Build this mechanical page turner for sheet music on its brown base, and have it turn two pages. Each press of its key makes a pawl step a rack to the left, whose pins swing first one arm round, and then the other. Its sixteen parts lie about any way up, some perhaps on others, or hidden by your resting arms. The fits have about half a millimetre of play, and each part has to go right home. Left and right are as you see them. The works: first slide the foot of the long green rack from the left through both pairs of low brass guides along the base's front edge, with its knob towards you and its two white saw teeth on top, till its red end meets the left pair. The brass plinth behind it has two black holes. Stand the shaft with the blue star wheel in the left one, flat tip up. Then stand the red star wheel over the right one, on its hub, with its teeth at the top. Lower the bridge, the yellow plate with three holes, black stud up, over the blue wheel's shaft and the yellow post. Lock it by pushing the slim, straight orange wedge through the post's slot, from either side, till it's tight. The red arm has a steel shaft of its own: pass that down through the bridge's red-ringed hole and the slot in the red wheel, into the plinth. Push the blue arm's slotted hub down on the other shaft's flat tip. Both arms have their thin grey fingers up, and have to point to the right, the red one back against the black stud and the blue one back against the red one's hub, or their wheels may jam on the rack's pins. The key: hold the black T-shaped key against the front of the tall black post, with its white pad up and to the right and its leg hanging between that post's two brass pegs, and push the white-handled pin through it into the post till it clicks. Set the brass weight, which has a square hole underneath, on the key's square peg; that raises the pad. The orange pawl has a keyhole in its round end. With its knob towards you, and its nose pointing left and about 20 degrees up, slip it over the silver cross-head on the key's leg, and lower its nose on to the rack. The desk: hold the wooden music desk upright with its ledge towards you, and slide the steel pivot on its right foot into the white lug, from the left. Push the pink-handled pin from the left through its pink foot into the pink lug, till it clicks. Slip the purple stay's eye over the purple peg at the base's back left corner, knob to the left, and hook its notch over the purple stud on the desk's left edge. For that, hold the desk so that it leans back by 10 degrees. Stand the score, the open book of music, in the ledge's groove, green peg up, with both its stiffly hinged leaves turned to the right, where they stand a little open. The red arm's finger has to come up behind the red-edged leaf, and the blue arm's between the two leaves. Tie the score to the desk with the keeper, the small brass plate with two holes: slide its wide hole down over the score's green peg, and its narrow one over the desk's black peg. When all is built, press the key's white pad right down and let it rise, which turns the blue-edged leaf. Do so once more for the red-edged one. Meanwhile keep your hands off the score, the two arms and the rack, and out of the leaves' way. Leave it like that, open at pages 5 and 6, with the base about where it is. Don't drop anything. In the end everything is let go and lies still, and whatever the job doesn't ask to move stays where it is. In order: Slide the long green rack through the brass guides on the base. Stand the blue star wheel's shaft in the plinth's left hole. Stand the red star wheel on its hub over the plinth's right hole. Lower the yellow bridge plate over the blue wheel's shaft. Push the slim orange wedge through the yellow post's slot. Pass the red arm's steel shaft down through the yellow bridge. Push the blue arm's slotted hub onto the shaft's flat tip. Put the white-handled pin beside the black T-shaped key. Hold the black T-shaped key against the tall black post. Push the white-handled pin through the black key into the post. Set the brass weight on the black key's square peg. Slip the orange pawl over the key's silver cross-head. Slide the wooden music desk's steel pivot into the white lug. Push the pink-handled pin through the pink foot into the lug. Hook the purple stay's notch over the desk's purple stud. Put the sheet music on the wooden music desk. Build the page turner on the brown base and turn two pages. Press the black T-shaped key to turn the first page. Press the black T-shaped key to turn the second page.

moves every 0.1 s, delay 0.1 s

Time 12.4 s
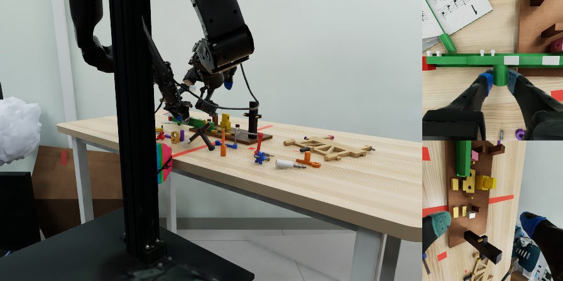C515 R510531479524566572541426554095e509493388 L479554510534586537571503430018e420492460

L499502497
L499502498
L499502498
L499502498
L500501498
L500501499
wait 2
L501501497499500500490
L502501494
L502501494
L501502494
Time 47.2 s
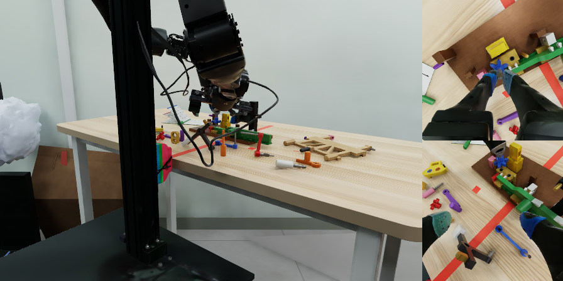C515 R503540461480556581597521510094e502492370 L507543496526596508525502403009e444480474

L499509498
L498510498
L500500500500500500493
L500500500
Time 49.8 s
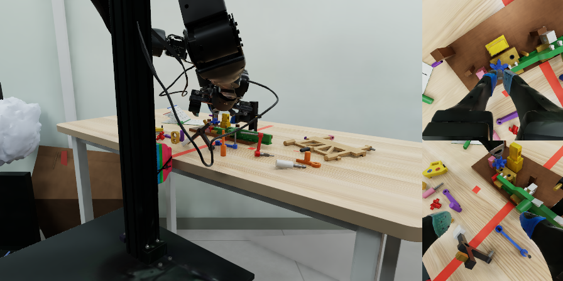C515 R503540461480556581597521510094e502492370 L506543496527596508526501403009e443480474

L502498501
L502499501
L502499500
hold
L502500500
L502501500501501500493
L501504500
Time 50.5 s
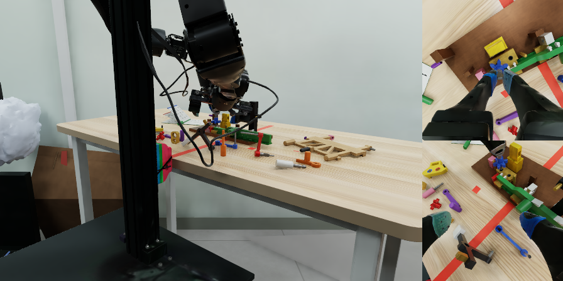C515 R503540461480556581597521510094e502492370 L507543495527596508525501403009e443480474

L499505500
L496504500
L495501501
L494502501
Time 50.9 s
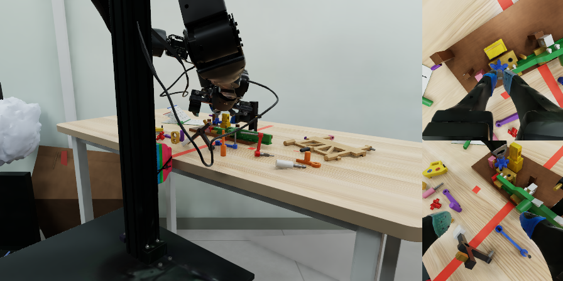C515 R503540461480556581597521510094e502492370 L507544495528596509526501403009e444481474

L494502501
L498502499
L501502499
L503501500
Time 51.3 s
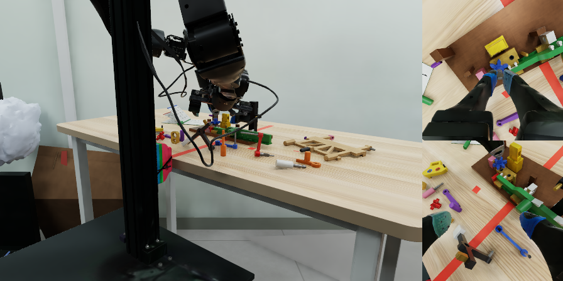C515 R503540461480556581597521510094e502492370 L506544495528596509525502403009e443481474

L504501502
L499501502
L496501502
L495501501
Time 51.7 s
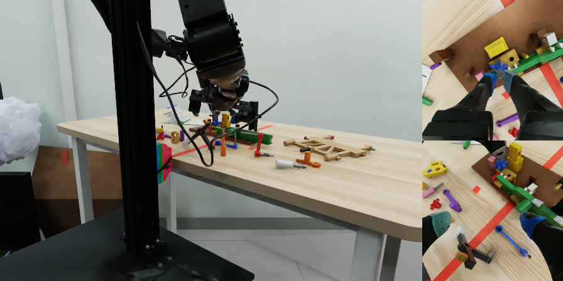C515 R503540461480556581597521510094e502492370 L507544496527596509526502403009e443481474

L495501500
L498503500
L501503500
L501502500
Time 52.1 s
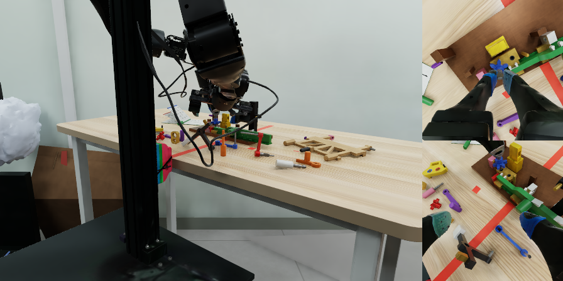C515 R503540461480556581597521510094e502492370 L506544496528596509525502403009e443481474

hold
hold
L499502500
hold
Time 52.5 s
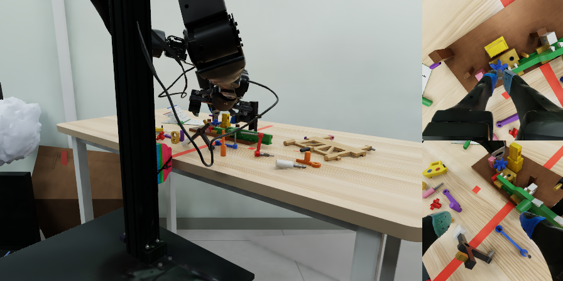C515 R503540461480556581597521510094e502492370 L507545496528596509526502403009e443481474

hold
hold
hold
L500502500
L501503500500501501493
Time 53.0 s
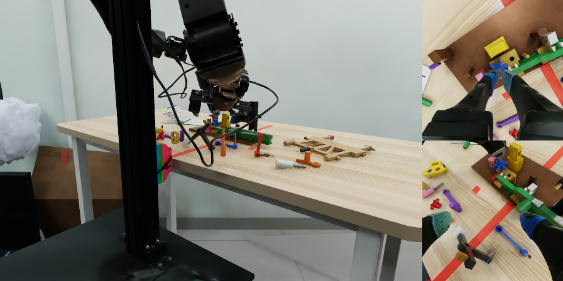C515 R503540461480556581597521510094e502492370 L507545496528596509526502403009e443481474

L500505500
L500507499
L499505499
L500504500
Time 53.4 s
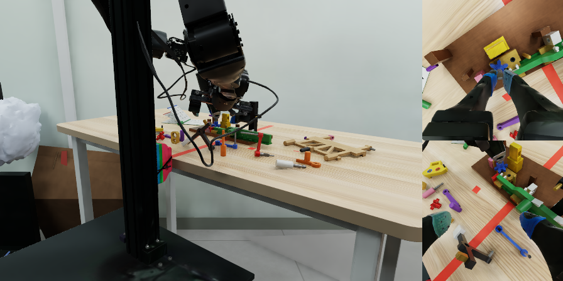C515 R503540461480556581597521510094e502492370 L507547496527596509525502403009e444481473

L500505500
L500504500
L500502500
L500502500
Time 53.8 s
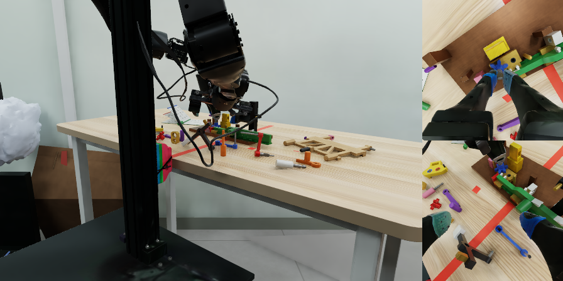C515 R503540461480556581597521510094e502492370 L507548496527596509525502403009e445481473

L500502500
L500500500
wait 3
L500501500500500500514
L499501500500500500506
hold
hold
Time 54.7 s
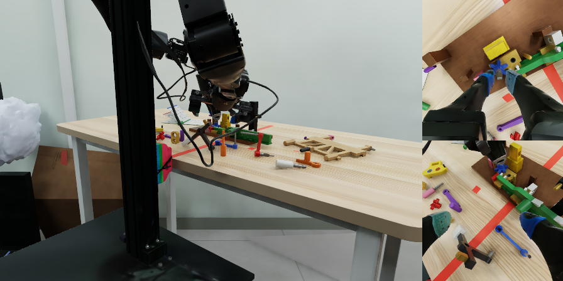C515 R503540461480556581597521510094e502492370 L507548496527596509525502403016e445481473

hold
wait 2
L502494501
L503488501
L504481501
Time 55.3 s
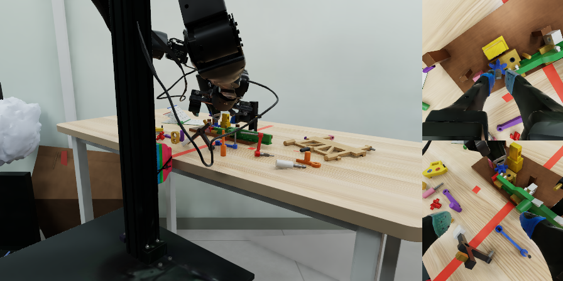C515 R503540461480556581597521510094e502492370 L507547495526596508524502403014e445481473

L505476503
L502482501497493496519
L498491499494486494519
L490499496492484494511
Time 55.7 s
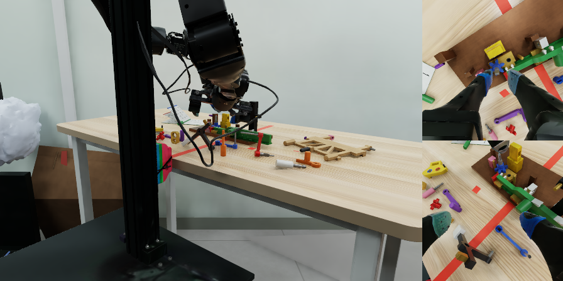C515 R503540461480556581597521510094e502492370 L508541496529595509530500405027e442480474

L487502491491484494500
L486501490492484493500
L487500489492484493500
L485499488492484493500
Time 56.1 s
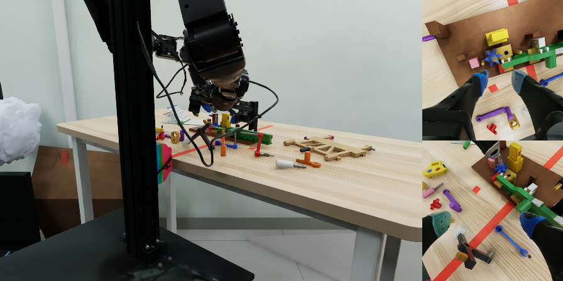C515 R503540461480556581597521510094e502492370 L503541492535593505550486415033e434484472

L484499487492484492500
L484499485492484493500
L484499484492484493500
L485497483492484493500
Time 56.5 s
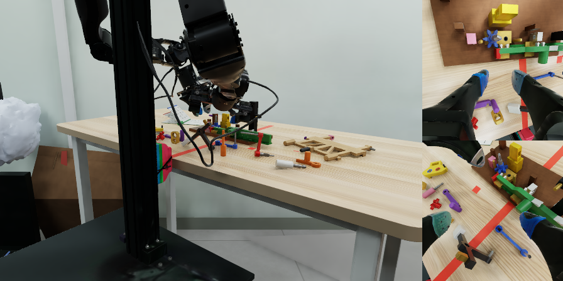C515 R503540461480556581597521510094e502492370 L497541487543590505566472431033e423488467

L484498483492484493500
L485497483492484493500
L484498483492483493500e480508467
L483499484492484493500e481507463
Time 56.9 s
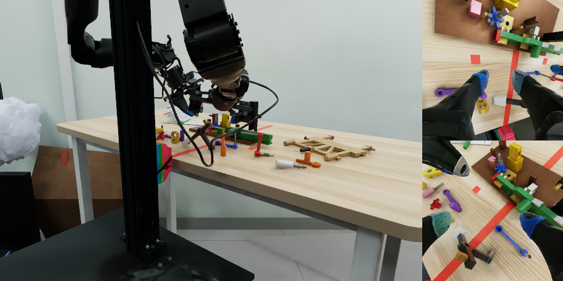C515 R503540461480556581597521510094e502492370 L491541480551586506577458452033e414491458

L483499482491484493500
L480501484492483493500
L478502484492483493500
L473506485491484493500
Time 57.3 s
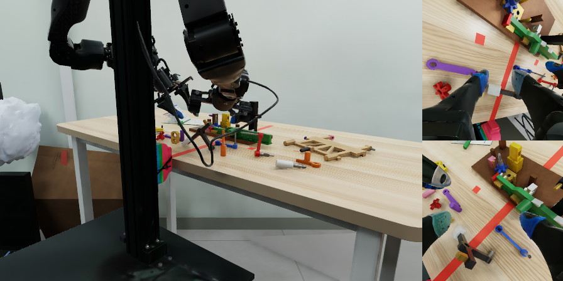C515 R503540461480556581597521510094e502492370 L483541474557582510581447475033e406492443

L471507487492484493500
L467510490492483494500e488489458
L469510491492485494500e494490461
L478507495494489496500
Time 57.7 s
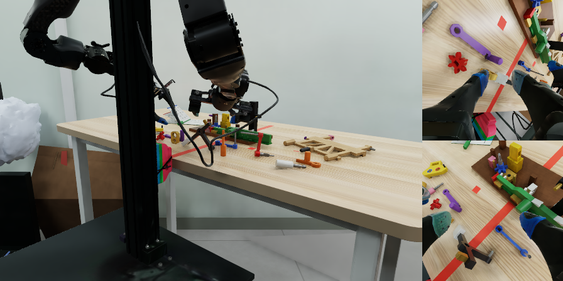C515 R503540461480556581597521510094e502492370 L471544469563576515577436502033e399488428

L481507497495491497500
L483507499496491497500
L482509498496491498500e506497480
L486506498496493498500e509499480
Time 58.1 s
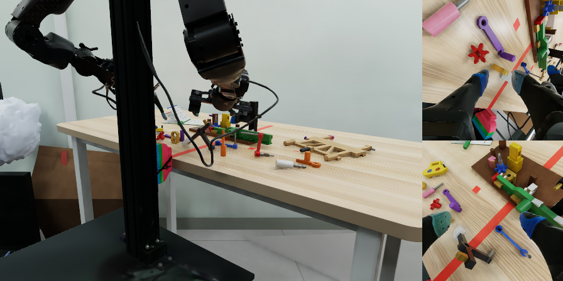C515 R503540461480556581597521510094e502492370 L465546468564574518573433513033e398486421

L490504498497495498500
L492504499498495498500
L493504498497494498500
L492504499496494498500
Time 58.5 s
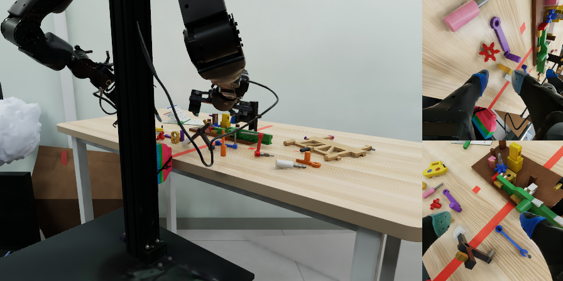C515 R503540461480556581597521510094e502492370 L461548467565573520570432521033e401485416

L492504500497494497500
L492504500497494497500e509500490
L494504499497494498500e510501490
L497502500498497499500
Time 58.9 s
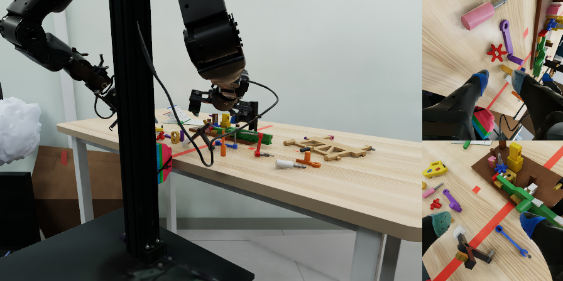C515 R503540461480556581597521510094e502492370 L459549467566572523565430530033e402485414

hold
hold
hold
hold
hold
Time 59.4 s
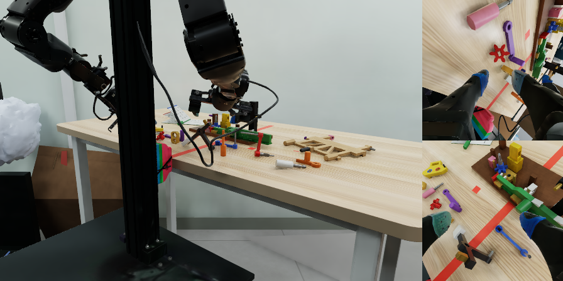C515 R503540461480556581597521510094e502492370 L458549467566572523565431531033e403485413

hold
hold
L501498501506504504500
L501497502511508509500
L502493502513510510500
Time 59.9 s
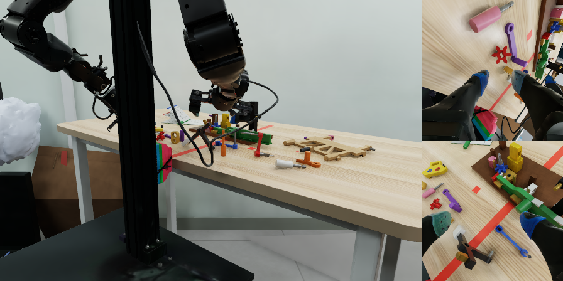C515 R503540461480556581597521510094e502492370 L458550468562574525571433523033e403485413

L502491502514511509500
L501489502515510509500
L502488502515510509500e485492505
L503485502515510508500e484491506
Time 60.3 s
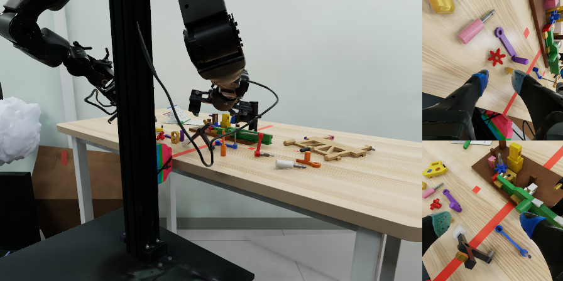C515 R503540461480556581597521510094e502492370 L458547469557576531580440502033e400483413

L502484502515510507500
L502483501515509506500
L502482501516509506500
L502481501516509506500
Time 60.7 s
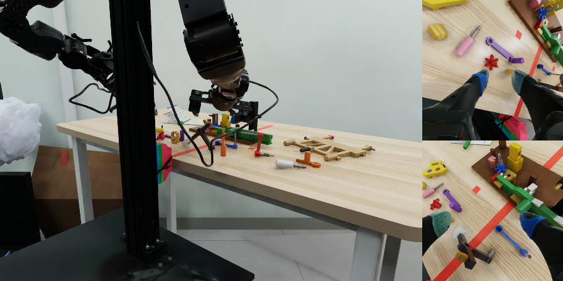C515 R503540461480556581597521510094e502492370 L458540470553574542585453475033e395479414

L503481502516509506500
L503480502517509505500
L503479502517509504500
L502480501516510504500
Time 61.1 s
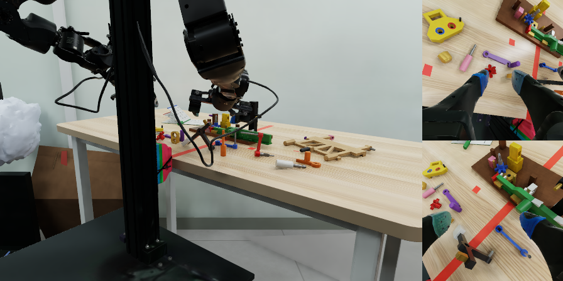C515 R503540461480556581597521510094e502492370 L458534472553568551584467457033e392477414

L502480501516510504500
L502481501517509503500
L503481501517509503500
L503482500516510503500
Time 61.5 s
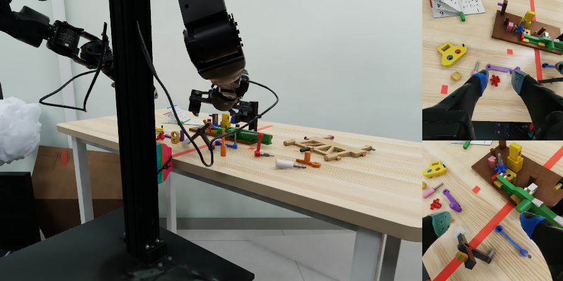C515 R503540461480556581597521510094e502492370 L459526473556558559579484441033e389473415

L503481501516510502500
L502483501516510502500
L502484500516510502500
L502485500517510502500
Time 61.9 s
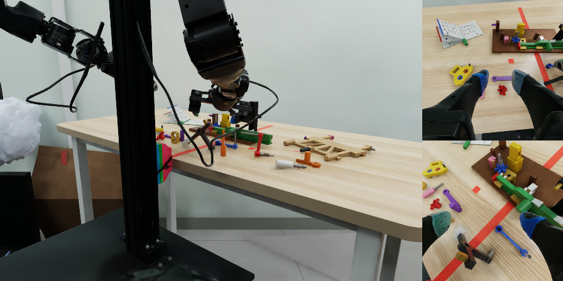C515 R503540461480556581597521510094e502492370 L459519474562546563570503429033e386470416

L502487501517510502500
L501489501516511503500
L501490501516511503500
L501491502516511502500
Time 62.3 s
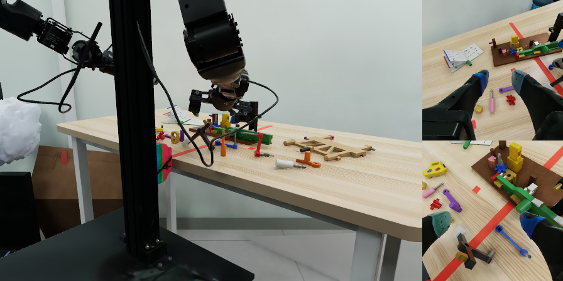C515 R503540461480556581597521510094e502492370 L461513475571532562558522422033e383468419

L500493502516510502500
L500494502517510502500
L501495502516511502500
L501496503516512502500
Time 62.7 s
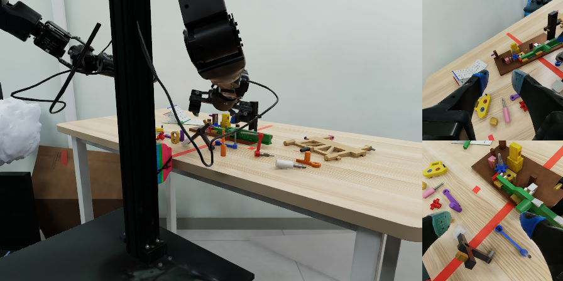C515 R503540461480556581597521510094e502492370 L461511475581520556543544421033e381467424

L502496503517512502500
L502499503517512502500
L502500503516512501500
L501501503516512501500
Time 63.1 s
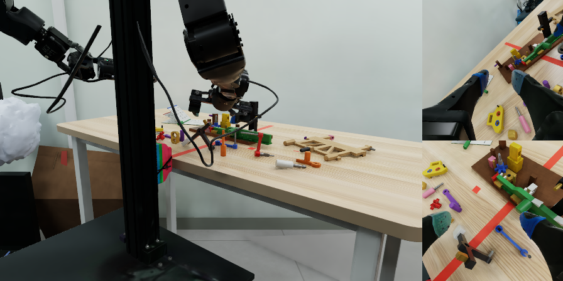C515 R503540461480556581597521510094e502492370 L462510476589511544529562427033e381468429

L501502502516512502500
L501504502515513503500
L502505502515513502500
L502507502515513502500
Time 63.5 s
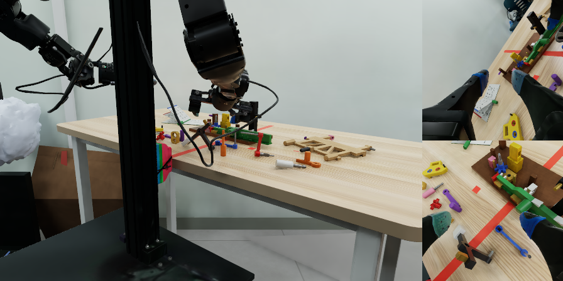C515 R503540461480556581597521510094e502492370 L462511477595505530515578439033e382471435

L502509501515513503500
L501510501515514503500
L501510501514514503500
L501512501514514504500
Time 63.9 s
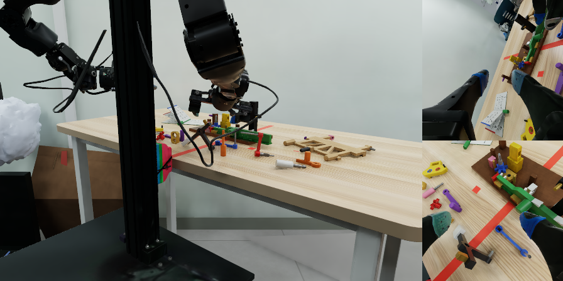C515 R503540461480556581597521510094e502492370 L462515477599505513501589454033e384474441

L502513501514514504500
L501514501514514504500
L501514501513514504500
L501515501513514505500
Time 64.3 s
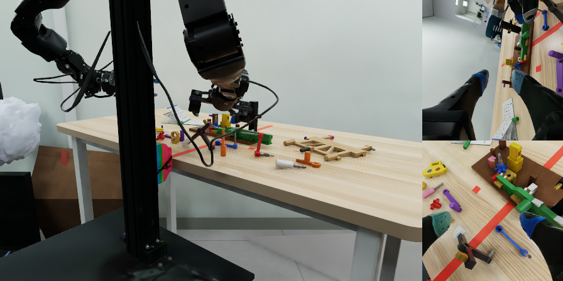C515 R503540461480556581597521510094e502492370 L463521477599510494489596473033e388477448

L501515501513515505500
L501515501513515505500e514511511
L501516502513514506500e514510510
L502515502512513505500
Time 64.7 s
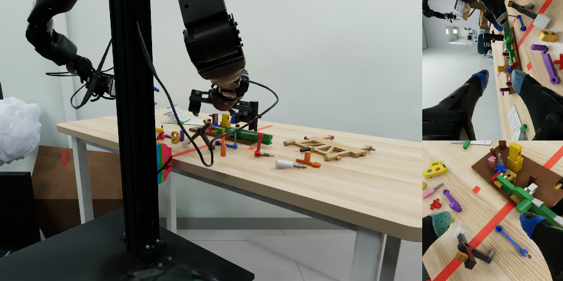C515 R503540461480556581597521510094e502492370 L462528477595522477477597495033e392480453

L502515502512514506500
L501516500511515507500
L501515500511515507500
L501515500511515507500
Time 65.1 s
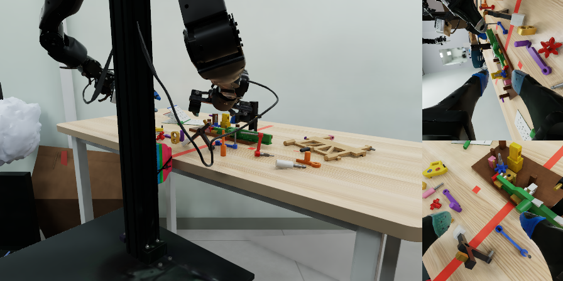C515 R503540461480556581597521510094e502492370 L462534478586536464468593516033e397482458

L501515500511514508500
L501514500511514509500
L502513500511514509500
L503511500511514508500
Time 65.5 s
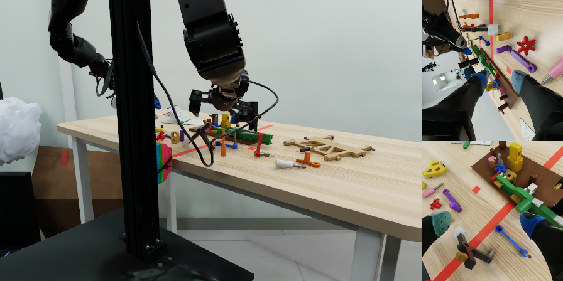C515 R503540461480556581597521510094e502492370 L462540478574551455462586535033e400482462

L503511500510513509500
L503505499506508505500e503492514
L504504499505508505500e502490515
L497508499507511509500
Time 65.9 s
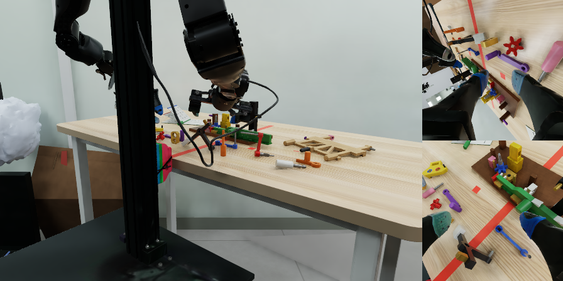C515 R503540461480556581597521510094e502492370 L462544478561563452459577549033e403481466

L501504500506509506500
L502504500507509507500
L501506500509512511500e507484522
L500505500510514512500
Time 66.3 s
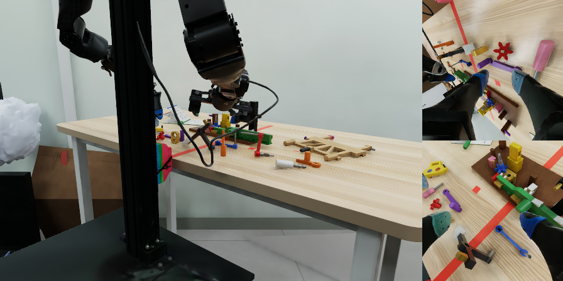C515 R503540461480556581597521510094e502492370 L462547478546574452457566561033e405478471

L499505500510513512500
L500503499506508507500
L500500500502504502500
hold
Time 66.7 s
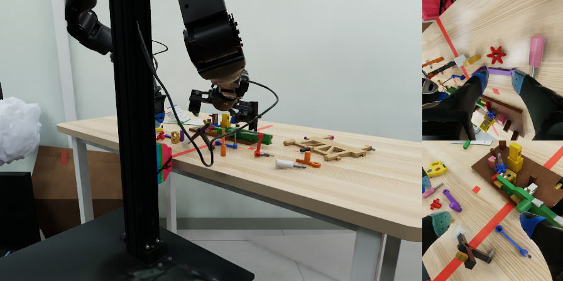C515 R503540461480556581597521510094e502492370 L462549478530584455458554573033e408473478

hold
hold
hold
L501505497
L503509495
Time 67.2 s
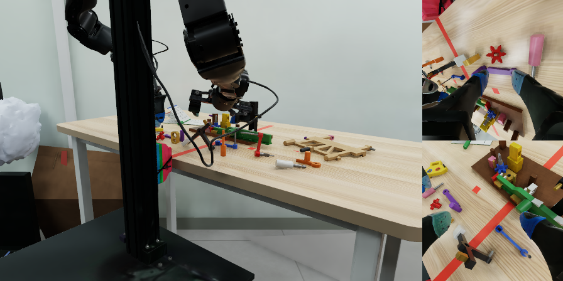C515 R503540461480556581597521510094e502492370 L462549478530584455458554573033e409473478

L504510494500500501500
L503506497
L502505498
L503505498
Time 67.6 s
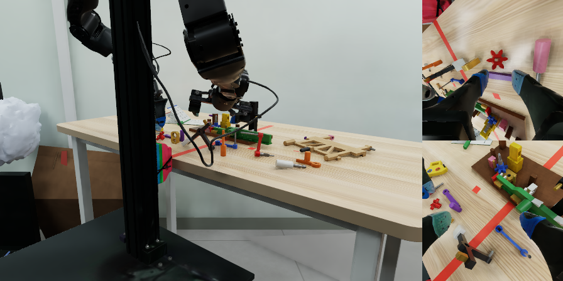C515 R503540461480556581597521510094e502492370 L463552476529584455458554573033e410474478

L503506496
L503507496
L503507497
L502504498
